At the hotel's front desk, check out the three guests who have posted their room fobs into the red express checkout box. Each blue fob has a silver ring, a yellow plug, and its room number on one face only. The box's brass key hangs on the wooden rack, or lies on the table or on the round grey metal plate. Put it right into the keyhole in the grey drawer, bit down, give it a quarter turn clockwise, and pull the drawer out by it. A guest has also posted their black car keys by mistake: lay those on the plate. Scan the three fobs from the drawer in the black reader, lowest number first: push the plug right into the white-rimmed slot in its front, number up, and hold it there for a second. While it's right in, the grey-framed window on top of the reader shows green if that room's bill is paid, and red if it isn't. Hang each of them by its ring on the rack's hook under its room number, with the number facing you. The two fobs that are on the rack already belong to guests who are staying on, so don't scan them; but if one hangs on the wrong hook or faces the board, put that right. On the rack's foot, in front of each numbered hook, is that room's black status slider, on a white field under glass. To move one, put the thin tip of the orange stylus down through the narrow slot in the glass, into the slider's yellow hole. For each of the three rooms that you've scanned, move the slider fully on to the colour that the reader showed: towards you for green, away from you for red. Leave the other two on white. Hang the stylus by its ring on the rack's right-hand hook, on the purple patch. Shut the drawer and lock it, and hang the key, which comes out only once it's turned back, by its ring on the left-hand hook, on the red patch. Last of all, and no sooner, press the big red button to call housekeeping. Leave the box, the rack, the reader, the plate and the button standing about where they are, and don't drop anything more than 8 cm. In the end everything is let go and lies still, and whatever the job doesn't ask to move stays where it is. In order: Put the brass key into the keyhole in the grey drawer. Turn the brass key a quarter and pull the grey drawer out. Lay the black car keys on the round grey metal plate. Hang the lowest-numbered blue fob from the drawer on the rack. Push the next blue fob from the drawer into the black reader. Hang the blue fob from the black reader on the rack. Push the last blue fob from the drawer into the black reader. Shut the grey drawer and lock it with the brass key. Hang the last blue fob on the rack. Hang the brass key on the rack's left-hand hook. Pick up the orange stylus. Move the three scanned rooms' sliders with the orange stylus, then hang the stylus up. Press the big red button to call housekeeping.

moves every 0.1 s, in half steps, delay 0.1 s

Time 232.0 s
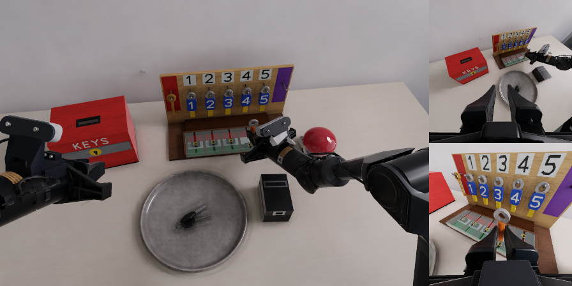C552 R527655376450533580584500554012 L453601316527566570596491472024

R501500494
R501500494
R501500494
R500502496
hold
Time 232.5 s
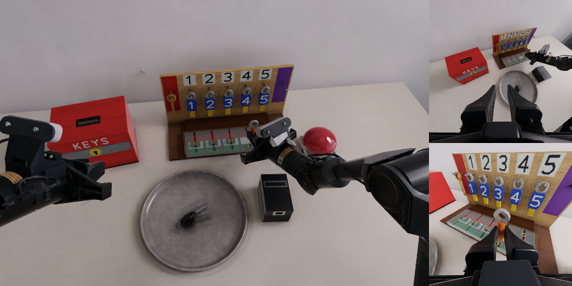C552 R527655376450534580585500553012 L453601316527566570596491472024

hold
R500498500
R500496500
R502486500
R502478502
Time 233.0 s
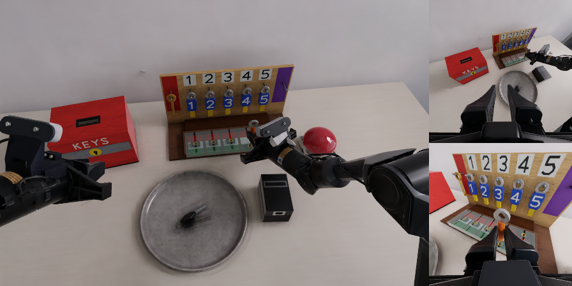C552 R527654376450534580585500553012 L453601316527566570596491472024

R502470502
R500464500
R498458502
R498452504
R485456512506500503490
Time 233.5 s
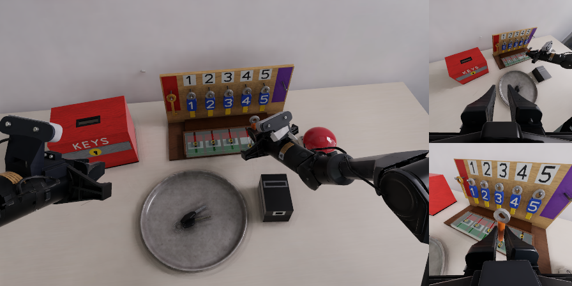C552 R528649375451537579585499553012 L453601316527566570596491472024

R470460519506500503490
R432464531508502503490
R398466536510502501490
R364478528508502503490
R347494518502500502490
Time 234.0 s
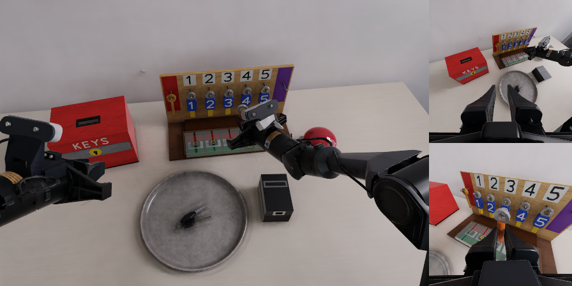C552 R513642379451534581585497552012 L453601316527566570596491472024

R361506504498498504490
R380512495496498504490
R418518493
R448524499
R476522503
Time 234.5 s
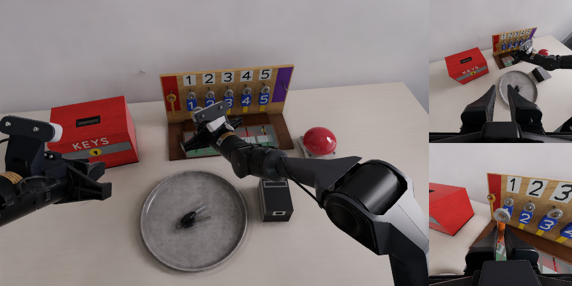C552 R490646377449536578584500554012 L453601316527566570596491472024

R485516507
R491502509506500503490
R495492514508500505490
R497488514508500505490
R495488512508500505490
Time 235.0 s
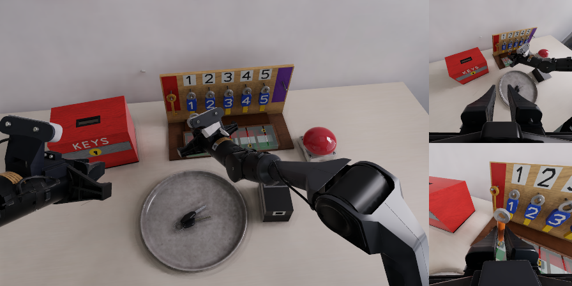C552 R489649376449538578584500555012 L453601316527566570596491472024

R495490512508502505490
R495490512506502505490
R497492510
R499494506
R500498502
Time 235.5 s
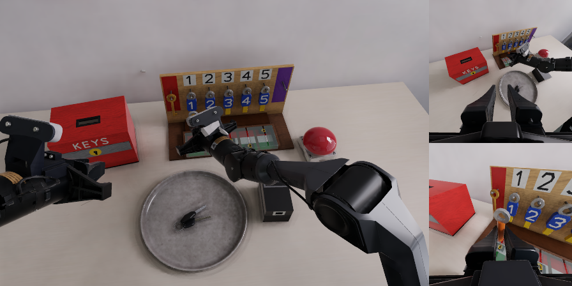C552 R488648378449535579584500554012 L453601316527566570596491472024

R500500502
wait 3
R500504502
R500510504
R500514502
R502516502
